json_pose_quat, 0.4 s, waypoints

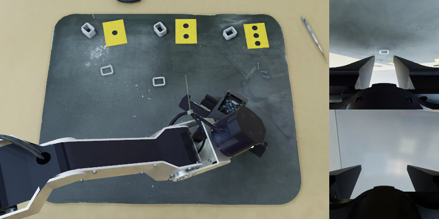R 233 -359 174, 98 -19 2, 19 97 -12, 88. L 246 -138 28, 63 -44 -64, 57 82 0, 35. Camera -7 -5 706, 35 0 -94, -1 -100 -1
{"right": {"position": [0.233, -0.359, 0.174], "rotation": [0.707, 0.022, 0.698, -0.112], "gripper": 0.088}, "left": {"position": [0.246, -0.138, 0.028], "rotation": [0.407, 0.271, 0.863, -0.129], "gripper": 0.035}}

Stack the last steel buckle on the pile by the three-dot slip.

{"left": {"position": [0.259, -0.141, 0.008], "rotation": [0.406, 0.270, 0.864, -0.123], "gripper": 0.013}}
